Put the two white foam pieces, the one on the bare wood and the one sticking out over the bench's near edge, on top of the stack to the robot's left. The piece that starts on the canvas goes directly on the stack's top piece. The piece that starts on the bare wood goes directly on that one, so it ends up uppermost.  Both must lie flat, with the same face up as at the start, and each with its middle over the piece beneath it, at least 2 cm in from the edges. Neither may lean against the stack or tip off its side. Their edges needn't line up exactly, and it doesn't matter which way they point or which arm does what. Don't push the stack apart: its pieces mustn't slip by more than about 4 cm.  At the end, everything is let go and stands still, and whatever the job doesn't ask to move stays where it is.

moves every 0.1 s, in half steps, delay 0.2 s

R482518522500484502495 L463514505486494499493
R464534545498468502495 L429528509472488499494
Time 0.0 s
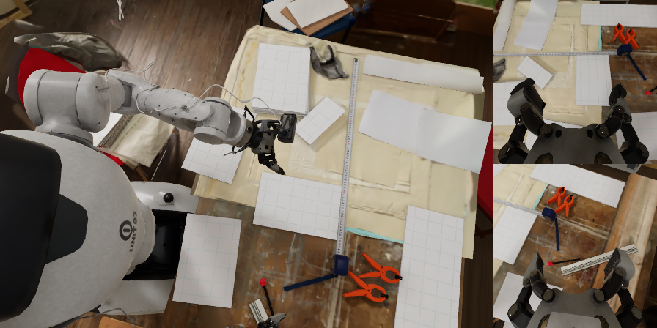C574 R532714200580558514518499402120e408707180 L533707320582555487485500401119e407693358

R453546554498460504491 L394548514460482502488
R448550555497458506494 L384550517454478502491
R448554555495456506491 L378556518454478502487
R448554557495456506493 L379554521454478502491
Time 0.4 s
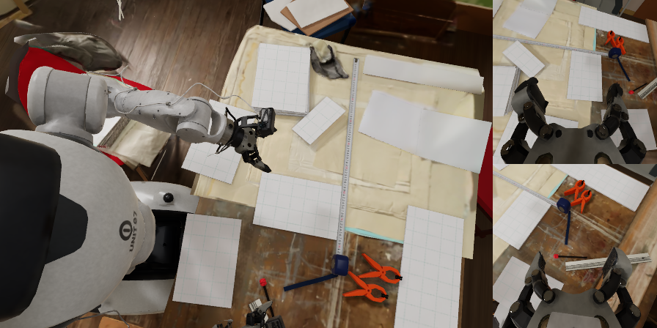C574 R523722211572560535545498411111e403705175 L514714322585549482496471404106e385688351

R446554559497454506490 L379554521453476504488
R446552559497454506494 L381554523453476504492
R448554555495454506491 L383554521453478504488
R450552557497454506494 L385556523455478504492
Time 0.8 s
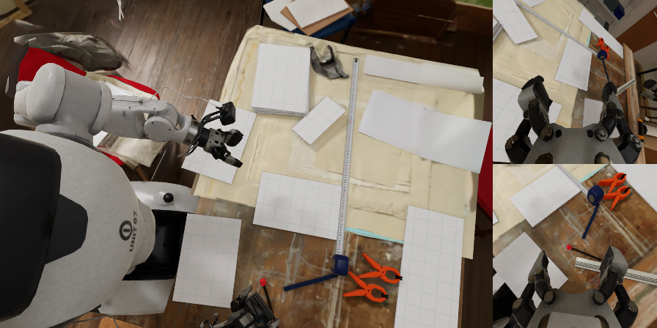C574 R513731222557562553569498428101e402702169 L494721324588541478507443418093e363676339

R450550557498456504490 L385554521455476504488
R450550557498456504493 L383554521453476504492
R452550556498458504491 L382554519453478504487
R457550552498462504495e547490472 L384556519455478504491
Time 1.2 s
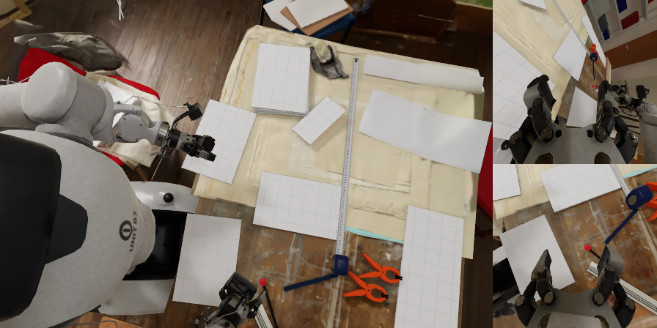C574 R502741235535565568589499455090e406701165 L472730327592534479517419444079e352663330

R459550550498468504494e545488472 L382562517456478502487
R462554543496474504500 L378568516454480502491
R466556539498484502500 L386588513457482504489
R470556535500492500500e516498498 L399602510463486505493
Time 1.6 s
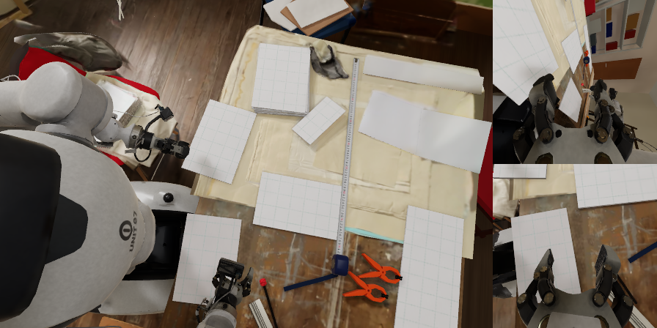C574 R494751245517566573597501477083e413700162 L450740331595526484522405478064e350659329

R473550530e519494488 L440616502478492502495
R478546518 L472626497492498501500
R489526509 L500596504
R496510504 L501578512500492498500e604610361
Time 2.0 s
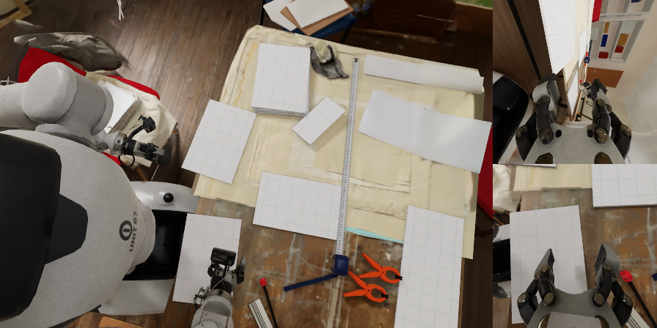C574 R489761250515566573598500480082e416700162 L435761330595525482525403495056e356670325

Re515492487 L501550508498490500500e574568419
Re515492487 L505520509498490500500e533526471
L502504502
hold
